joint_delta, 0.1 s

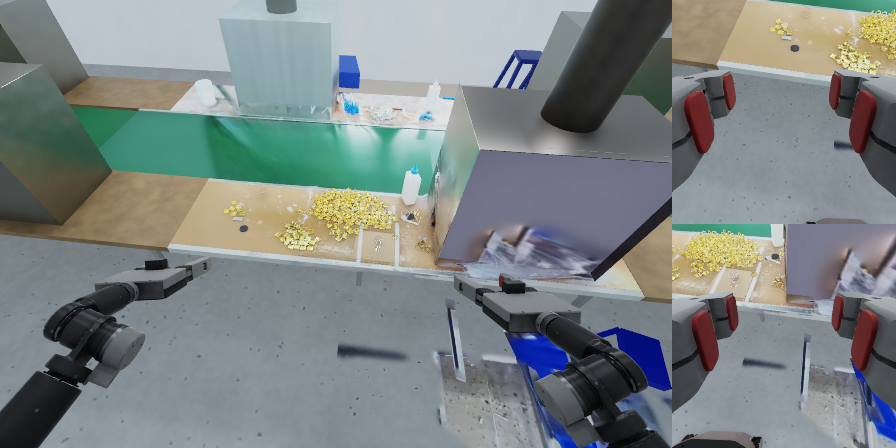R joints -108 92 -112 110 -27 -47 -154, 543 -394 282, 76 3 -65, 1 -100 -3, 106. L joints -87 -92 109 -93 22 47 -29, 607 421 270, 74 2 -68, 2 -100 0, 105. Torso joints 353. Base. Camera 80 -2 1023, 67 0 -74, 0 -100 0

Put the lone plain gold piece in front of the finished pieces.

L500500500500500500500499 B509504508
